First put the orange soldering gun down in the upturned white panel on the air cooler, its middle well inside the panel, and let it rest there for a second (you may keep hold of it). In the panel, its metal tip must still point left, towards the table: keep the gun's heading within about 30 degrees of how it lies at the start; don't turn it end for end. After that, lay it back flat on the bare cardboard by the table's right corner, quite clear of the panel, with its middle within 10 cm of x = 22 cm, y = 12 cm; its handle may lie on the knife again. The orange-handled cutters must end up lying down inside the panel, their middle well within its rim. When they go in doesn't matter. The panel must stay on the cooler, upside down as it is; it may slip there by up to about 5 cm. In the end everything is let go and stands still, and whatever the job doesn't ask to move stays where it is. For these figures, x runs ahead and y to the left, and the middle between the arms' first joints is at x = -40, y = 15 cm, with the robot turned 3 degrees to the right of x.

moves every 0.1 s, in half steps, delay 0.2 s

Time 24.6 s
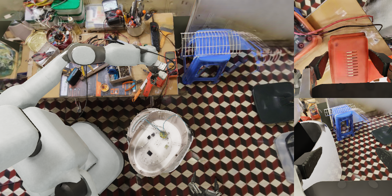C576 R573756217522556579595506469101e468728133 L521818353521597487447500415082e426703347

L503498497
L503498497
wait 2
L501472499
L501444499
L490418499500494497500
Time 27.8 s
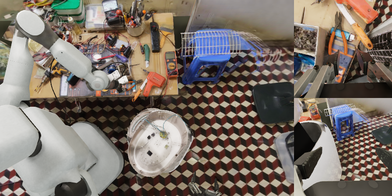C576 R573756217522556579595506469101e468728133 L468802337531594516544501410033e383679368

L484502494500494500500
L491502495e491516508
L496502496e492516506
L497502497
hold
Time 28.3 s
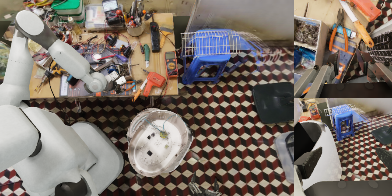C576 R573756217522556579595506469101e468728133 L465802336531593518548501412033e382681368

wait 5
L504524504
L512548508
L515564513
L515558513500500500500e517546505
L512548513e512544505
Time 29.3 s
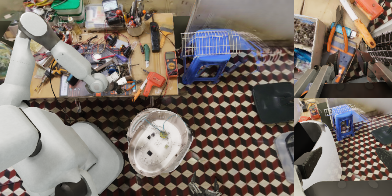C576 R573756217522556579595506469101e468728133 L466808337531593517548500412033e384685369

L510538506
L510530506
L512524505
L507520507
L507516507
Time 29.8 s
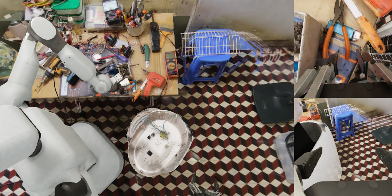C576 R573756217522556579595506469101e468728133 L469818339531594517548500412033e387693370

L507514504
L507514504
L507516504
L506512505
L504506504500502500468
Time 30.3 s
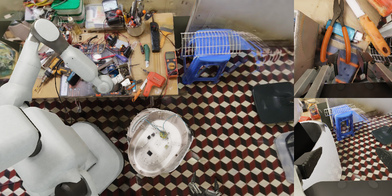C576 R573756217522556579595506469101e468728133 L470822339531594517548500412033e389695369

L503502503500502500468
L503500503501500501479
L503500503501498501489
L503500503500500500489e496508502
L502500504500500500490e495508503
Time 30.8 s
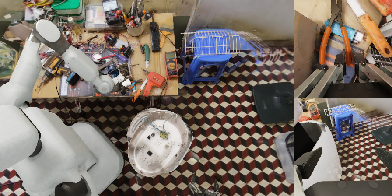C576 R573756217522556579595506469101e468728133 L470823339531594516547500412012e390696369

hold
hold
hold
hold
hold
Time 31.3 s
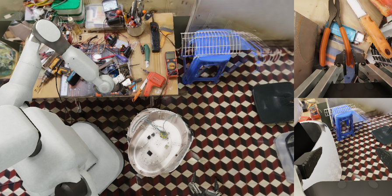C576 R573756217522556579595506469101e468728133 L471823340531594517548500412011e389696369

hold
L501472496
L502444494
L509410487501502496490
L512396481500506494490
L516392455500514492490e463468505
L522394442501518490490e468478503
L523406416499524486490
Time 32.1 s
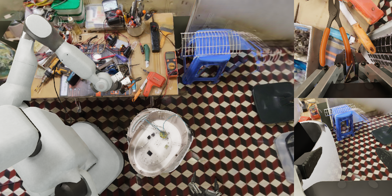C576 R573756217522556579595506469101e468728133 L471807337532593516545500411011e385688369

L526412411499528483490
L523418408501530484490
L524418409501530484490
L524418407501532484490e504486496
L523418408501532484490e505490497
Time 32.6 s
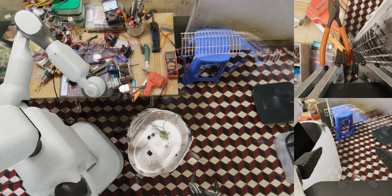C576 R573756217522556579595506469101e468728133 L477785318545589508525496403011e382682369

L524418407499530486490
L523418405499530486490
L524418407501530484490
L523418408501530484490e521486489
L522420412501530484490e521488489
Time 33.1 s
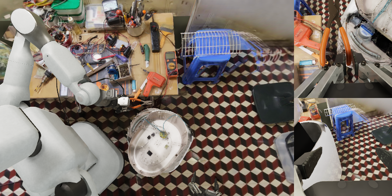C576 R573756217522556579595506469101e468728133 L483766295555583494499494400011e385677367

L522424415498528485490
L518436428501522487490
L516446442501518490490
L509468468500510494490
L505486491
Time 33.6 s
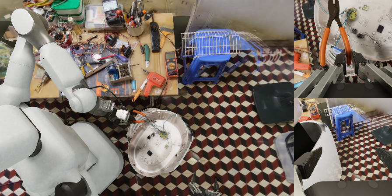C576 R573756217522556579595506469101e468728133 L487749275561577481475495403011e390673364

L503496500
L503496500
L503496500
hold
hold
hold
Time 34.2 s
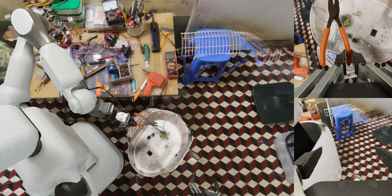C576 R573756217522556579595506469101e468728133 L488746273562576479473496404011e392672362

hold
L507508474501502499490
L513516450501504499490
L512526433501506501490
L513526434501506501490
L512524438501506501490
L513526440501506501490
L518528438501504499490e569536465
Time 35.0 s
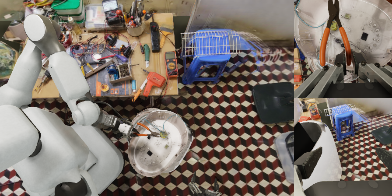C576 R573756217522556579595506469101e468728133 L491750260562575478469497405011e405672356

L517532435503504500490e570546463
L506522454
L512528468
L517538475500502500490
L513546474e535552485
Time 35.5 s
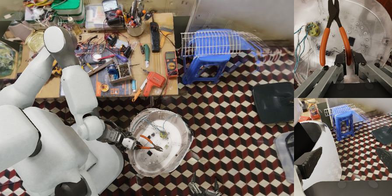C576 R573756217522556579595506469101e468728133 L495756246562575477465499406011e420678348

L510538480e526556491
L505524486
L504520493
L507522498
L503524497e506542502
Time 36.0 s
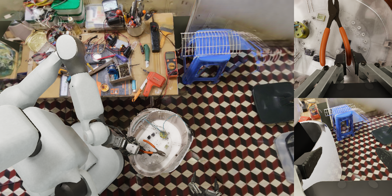C576 R573756217522556579595506469101e468728133 L498763241561575476464499407011e426687344

L501522499e504542504
L501518496
L503516497
L502518494
L501514496
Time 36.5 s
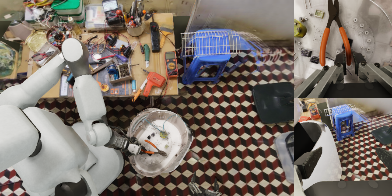C576 R573756217522556579595506469101e468728133 L500767241562575476465500407011e428695345

L498510496e500508500
Le500492500
Le500490500
Le500488500
Le500488500
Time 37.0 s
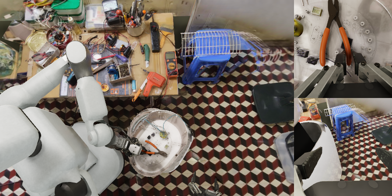C576 R573756217522556579595506469101e468728133 L500769240561575476465499406011e428702345

hold
hold
L500500500500502500516
L500500500500502500516
L499500501500500500513
L500500503
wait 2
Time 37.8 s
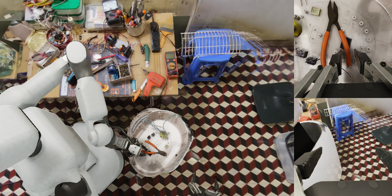C576 R573756217522556579595506469101e468728133 L500769240561575476464499407025e428702345

hold
L488480505
L475460510
L461434514501500499513
L454424515501500499513
L455414514500502497538
L457414515500502497532
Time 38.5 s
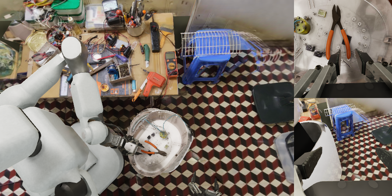C576 R573756217522556579595506469101e468728133 L495761243561576476465499406032e424697348

L465424512500502497540
L471436509500502497525
L485464505501502499515e481460507
L496486502e492472500
hold
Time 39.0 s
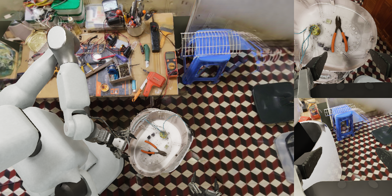C576 R573756217522556579595506469101e468728133 L486744246561576475464498407083e418687353

hold
hold
hold
hold
hold
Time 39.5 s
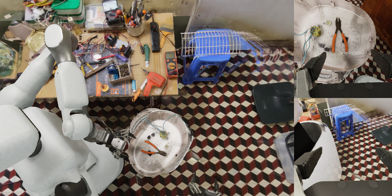C576 R573756217522556579595506469101e468728133 L485743246561575475464499407085e417684353

hold
hold
hold
hold
hold
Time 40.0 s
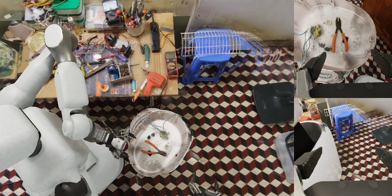C576 R573756217522556579595506469101e468728133 L485743246561575476464499407085e417684353

hold
hold
hold
hold
hold
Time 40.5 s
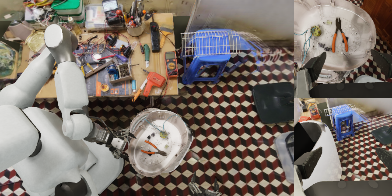C576 R573756217522556579595506469101e468728133 L485743246561575476464499407085e417684353

done
